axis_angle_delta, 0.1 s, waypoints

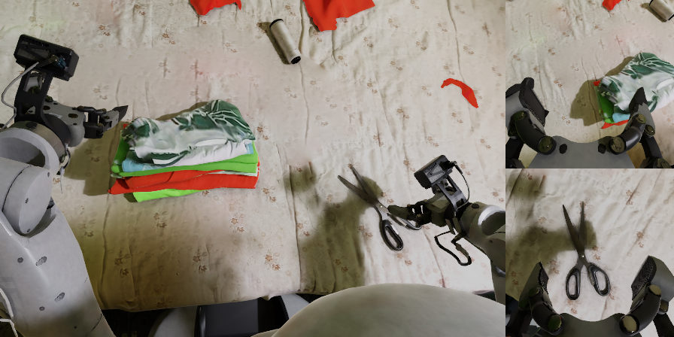R 313 -306 103, 54 30 -79, 51 -86 3, 121. L 451 349 254, 78 -21 -58, -27 -96 -2, 121. Camera 148 198 854, 28 -19 -94, -6 -98 18

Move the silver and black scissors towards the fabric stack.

right position: -3.6 -1.6 -3.1; rotation: -0.29 0.58 0.76 6.3
